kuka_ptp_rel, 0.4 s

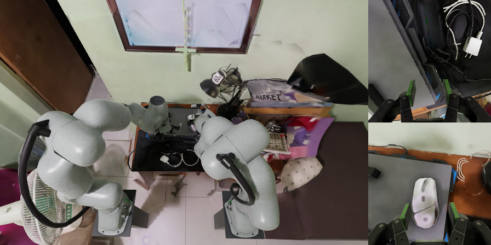R joints -94 -23 126 -153 -4 203 34, 493 -102 121, 62 13 -78, 18 -98 -1, 73. L joints -6 5 -26 -143 5 147 76, 396 102 108, -1 0 -100, -94 35 1, 56. Camera -153 -41 1170, 51 1 -86, 2 -100 -1

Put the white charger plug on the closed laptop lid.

R: PTP_REL {A1 5.11, A2 2.33, A3 -5.06, A4 -3.21, A5 1.98, A6 0.41, A7 -2.82}
L: PTP_REL {A1 -2.83, A2 -2.81, A3 -2.16, A4 -7.35, A5 -3.01, A6 4.89, A7 1.36}
L: GRIP(55.9)
